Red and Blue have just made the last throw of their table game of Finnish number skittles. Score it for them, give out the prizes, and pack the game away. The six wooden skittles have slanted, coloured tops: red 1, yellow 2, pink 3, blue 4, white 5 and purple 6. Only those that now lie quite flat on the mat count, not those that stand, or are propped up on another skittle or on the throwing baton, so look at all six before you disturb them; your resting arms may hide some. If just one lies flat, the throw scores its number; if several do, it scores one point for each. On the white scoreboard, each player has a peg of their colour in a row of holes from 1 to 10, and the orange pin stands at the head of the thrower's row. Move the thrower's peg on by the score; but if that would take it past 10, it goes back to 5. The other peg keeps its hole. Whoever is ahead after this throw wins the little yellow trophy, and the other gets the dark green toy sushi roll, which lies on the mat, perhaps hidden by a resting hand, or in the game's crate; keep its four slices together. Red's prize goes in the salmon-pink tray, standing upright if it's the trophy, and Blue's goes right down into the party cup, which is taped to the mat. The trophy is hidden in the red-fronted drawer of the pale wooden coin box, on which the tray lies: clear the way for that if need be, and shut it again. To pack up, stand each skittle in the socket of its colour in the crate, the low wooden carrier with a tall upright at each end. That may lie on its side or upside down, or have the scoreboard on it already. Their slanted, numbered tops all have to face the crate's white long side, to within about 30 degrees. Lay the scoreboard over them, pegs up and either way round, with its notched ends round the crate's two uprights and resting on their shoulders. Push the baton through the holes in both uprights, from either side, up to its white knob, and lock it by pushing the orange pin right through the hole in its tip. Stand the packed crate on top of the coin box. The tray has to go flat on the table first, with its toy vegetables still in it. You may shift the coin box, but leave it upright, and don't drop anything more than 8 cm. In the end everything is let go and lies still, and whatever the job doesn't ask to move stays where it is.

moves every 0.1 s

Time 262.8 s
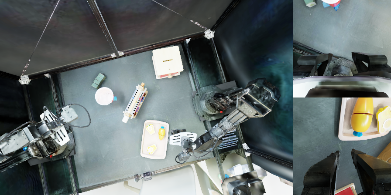C584 R537728231468592521405469495015 L410688237508599506438500579040

R501489583519497495500
R501491583519497495500
R501494584519497495500
R501495584519496495500
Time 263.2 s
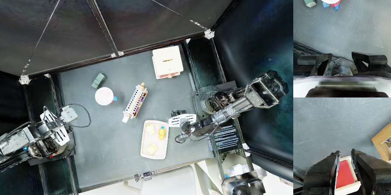C584 R537725259472587539404476484015 L410688237508599506438500579040

R501497584519496494500
R501499584519496494500
R500502577519496494500
R500504570518496495500
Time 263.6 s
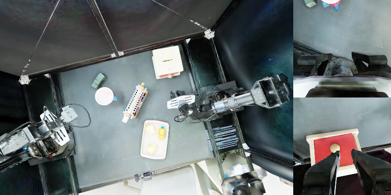C584 R536724286474579556404485476015 L410688237508599506438500579040

R500506552515496495500
R500509539513496495500
R501507521508497495500
R502505510504498497500
